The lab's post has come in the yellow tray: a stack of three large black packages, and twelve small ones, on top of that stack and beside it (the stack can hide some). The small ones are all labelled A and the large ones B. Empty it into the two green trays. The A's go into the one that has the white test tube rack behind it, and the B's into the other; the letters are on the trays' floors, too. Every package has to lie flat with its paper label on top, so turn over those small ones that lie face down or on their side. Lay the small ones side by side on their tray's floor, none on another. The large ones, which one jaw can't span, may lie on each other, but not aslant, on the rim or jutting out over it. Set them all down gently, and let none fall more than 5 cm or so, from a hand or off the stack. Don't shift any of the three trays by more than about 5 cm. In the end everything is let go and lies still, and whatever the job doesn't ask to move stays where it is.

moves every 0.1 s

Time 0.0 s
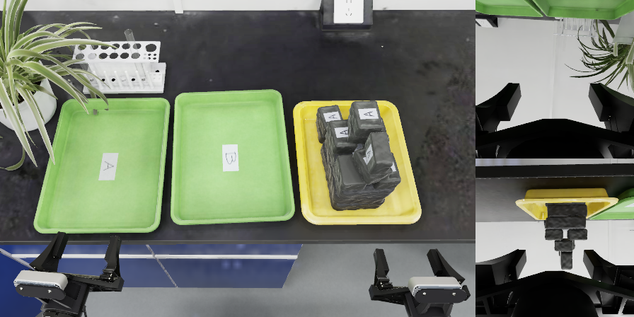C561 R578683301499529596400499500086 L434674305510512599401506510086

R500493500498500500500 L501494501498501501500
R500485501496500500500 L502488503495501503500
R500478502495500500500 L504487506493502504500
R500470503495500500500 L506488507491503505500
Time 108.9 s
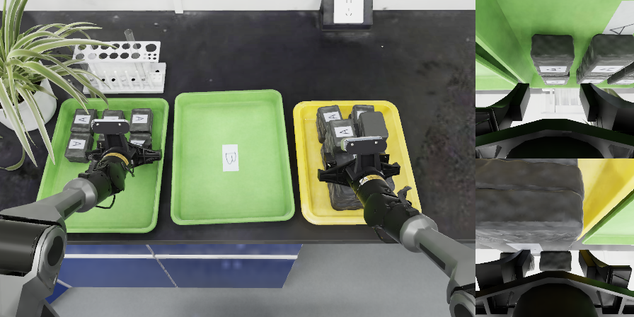C561 R560692358492558581400500490072 L438704371500565576400500500062

R493492516503499500488 L501501497
R490493509502499500488 L501502498
R491493503502499500494 L502502498
R492493501 L502502498
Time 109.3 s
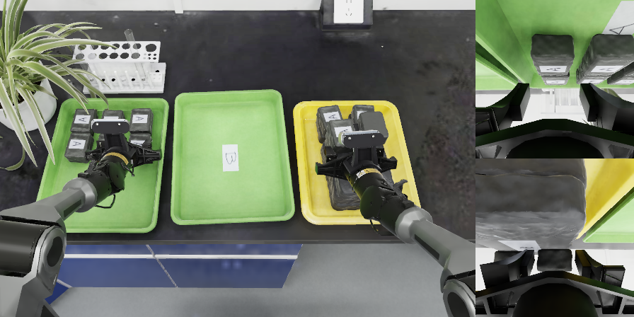C561 R559692361492557582400500491061 L438704371500566576400500500062

R494493506 L501501498
R495493512
R496493513
R498493512
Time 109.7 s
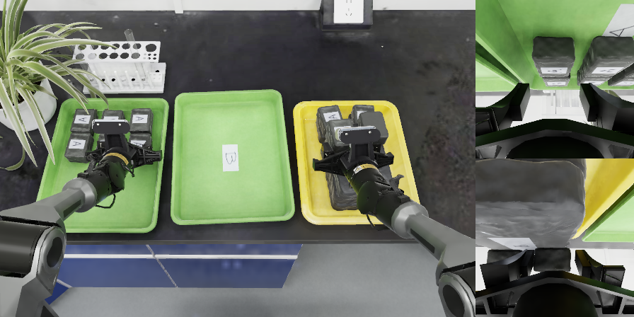C561 R558692364492557582400500490061 L438704371500566575400500501062

R500494507501500500460
R501495504501500500460
R501495501501500500460
R500494500501500500460
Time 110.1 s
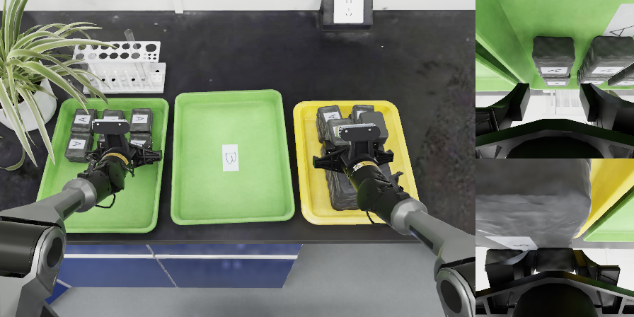C561 R558692366492557582400500491053 L438704371500566575400500501062

R500488500501499500460
R500482499
R499479499
R499477499
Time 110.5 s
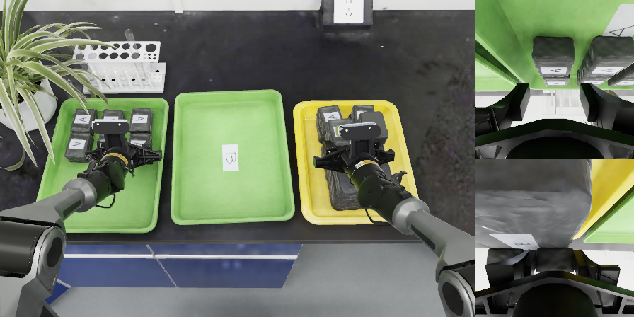C561 R558692365492559580400501490053 L438704371500566575400500501062

R499475500
R498474501503500501490
R497474501503500501490
R497475501503499501490
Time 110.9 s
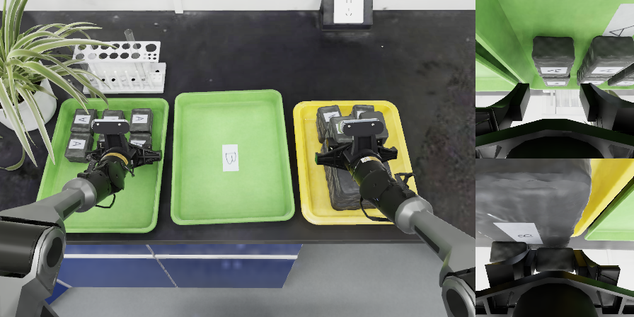C561 R559689365494559580400501492053 L438704371500566575400500501062

R495476500503498501490
R493477499503498501490
R493478499503497501490
R492478499503497501490
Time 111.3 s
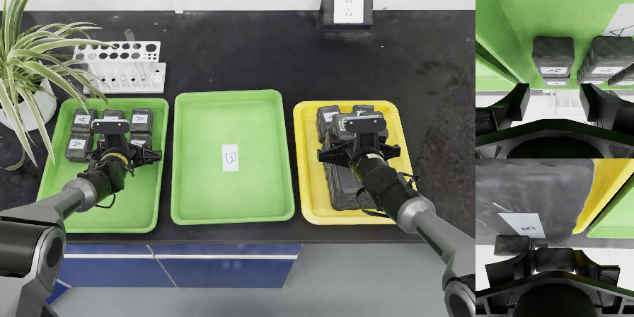C561 R560686365495559581400501493053 L438704371500566575400500501062

R490478499503496502490
R489478499503496502490
R488480499503495502490
R488482499503495502490
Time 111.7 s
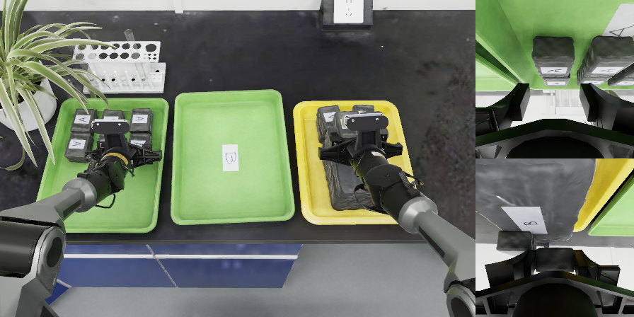C561 R561685365496559581400502494053 L438704371500566575400500501062

R487483499503495503490
R487483499503495503490
R487483499503495503490
R487483499503495503490
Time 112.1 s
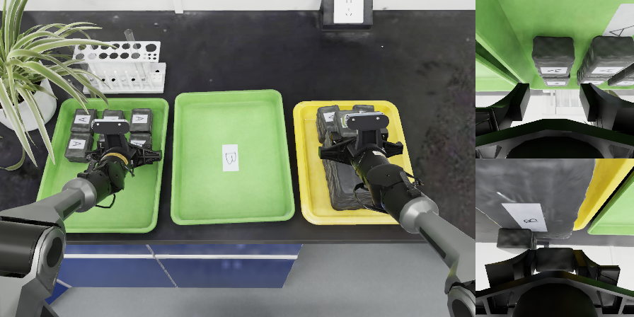C561 R560683366496558581400502494053 L438704371500566575400500501062

R488487499502495502490
R490493498501496502490
R494498498
R497500499
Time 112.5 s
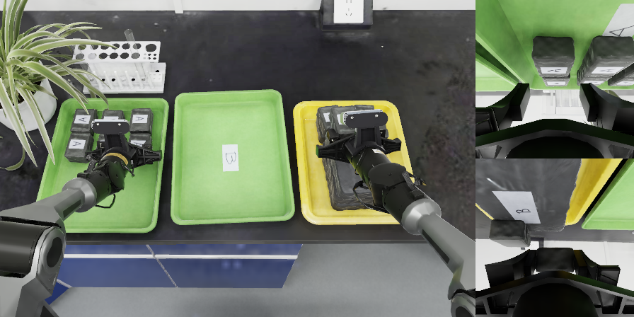C561 R558680365492556582401500490053 L438704371500566575400500501062

hold
hold
hold
hold
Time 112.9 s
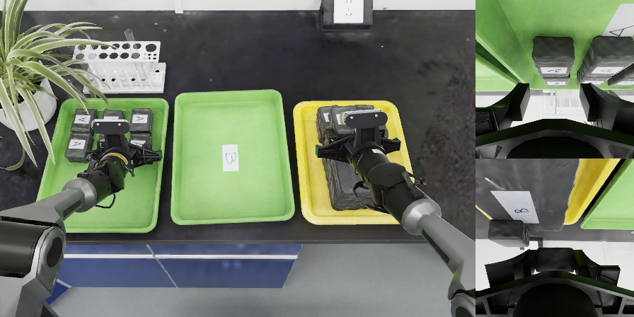C561 R557680365491556582401500490053 L438704371500566575400500501062

R495500499501496493490 L504499498502505506500
R490499498502492487490 L507498495504510511500
R487498498504488483490 L509496494506514515500
R488497498505488481490 L514496493507517517500
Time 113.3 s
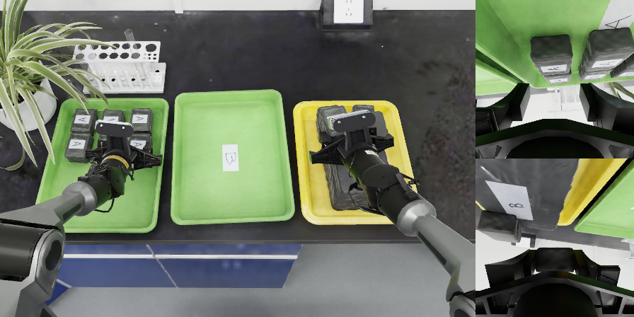C561 R553680365488556582403511479053 L439703370501564577401490509062

R488497499506488481490 L517494494507518517500
R489496498506488480490 L519493494508519516500
R489496498507489480490 L521491495509519515500
R489496498508489480490 L523490495510519514500
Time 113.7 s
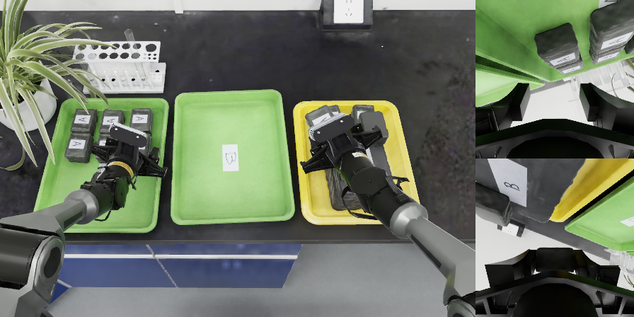C561 R547679364485554583411529465053 L443701368506559581407474525062

R490495498508489480490 L526489495510519513500
R489494499509489480490 L527488495511519513500
R489493499510489480490 L528487495511519512523
R489492499511489480490 L529486495512519511523
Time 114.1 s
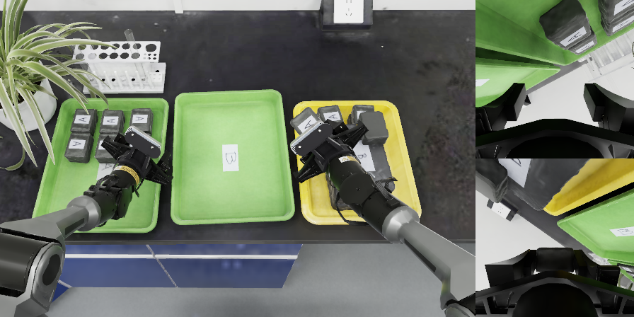C561 R540678362481551584427550453053 L451697367516551584420457542078

R489491499511489481490 L531485495513520510512
R488490499512489481490 L533484494513520510500
R487489499513490481490 L534482494513520509500
R487487499514490482490 L535481493514520508500
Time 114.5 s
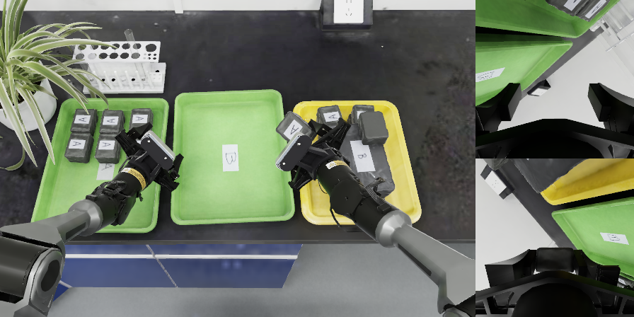C561 R533677360475548584447566447053 L460692366529543585436442551084

R487486499514490483490 L535480492514519507500
R486486498514490483490 L536480491514519506500
R485485498515490483490 L536479491514519505500
R485484497516490484490 L536478490515520504500
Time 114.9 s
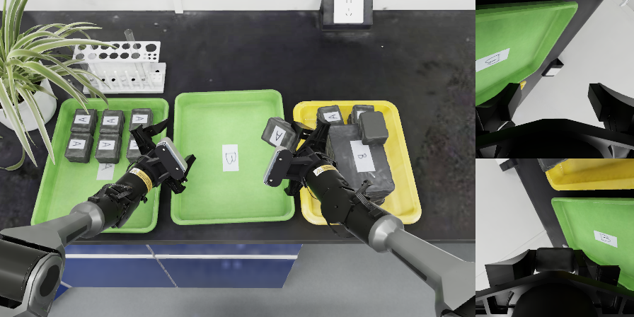C561 R527675358470546584467577446053 L469687364542536583451432554084

R485483497517490485490 L536476489515520504500
R484482497518489485490 L536474489516520503500
R482482496518489486490 L536473488516519503500
R481481495519489487490 L535472488516519502500
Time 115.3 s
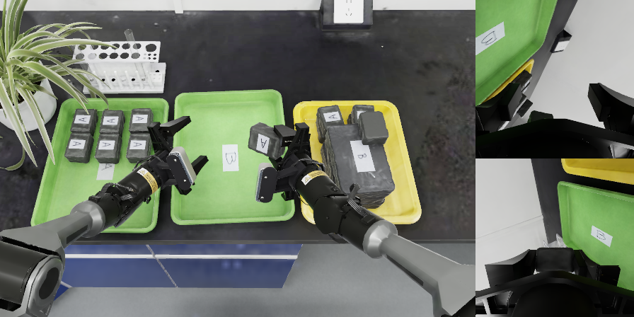C561 R518674354461541582493588453053 L480680360559526576470419551084

R480480494519489487490 L534472486516519502500
R481479494519490488490 L533474485515518501500
R489481498516494493490 L524481488511513499500
R497483503513498498490 L521483489510511498500
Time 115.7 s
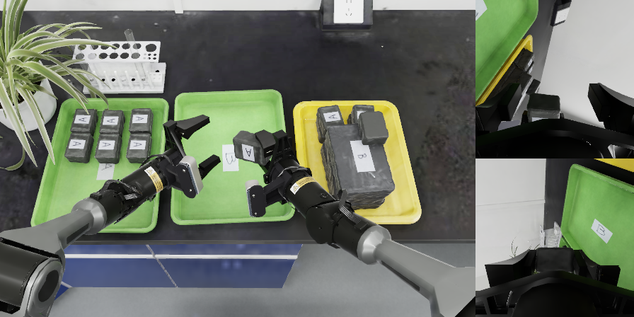C561 R511672350455538580512592463053 L488674356571519568483411543084

R502484506510502501490 L519484490509510498500
R504485507508503503490 L519485490508510498500
R505485507507503504490 L515488492506508498500
R505485507507504504490 L513491493505507497500
